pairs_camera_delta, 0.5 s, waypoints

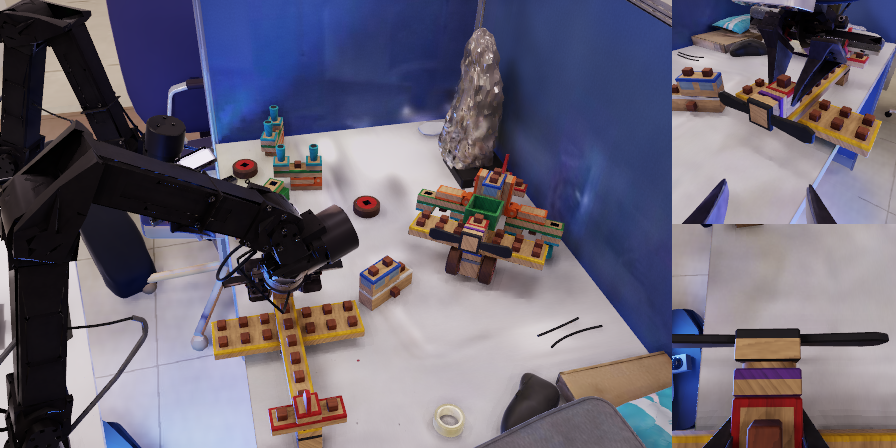R -82 90 948, -12 26 96, 98 -14 16, 31. L -184 3 1022, 71 57 -42, -69 45 -56, 45. Camera 740, 0 -78 -63

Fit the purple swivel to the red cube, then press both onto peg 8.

R: position x=+0 y=+4 z=+3 rotation rx=-0.1 ry=+0.1 rz=-0.1 grip=-31 | L: position x=+0 y=+0 z=+0 rotation rx=-0.1 ry=+0.0 rz=+0.0 grip=+1
